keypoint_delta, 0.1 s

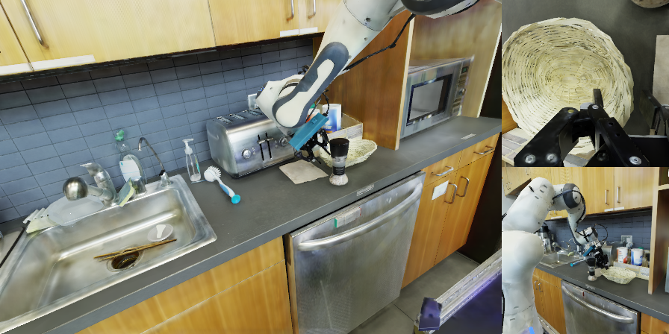R 218 387 838, 59 80 10, -78 60 -17, 43. Camera 435, -6 42 90, 99 14 0

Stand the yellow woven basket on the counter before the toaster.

R506506498492508501497500505
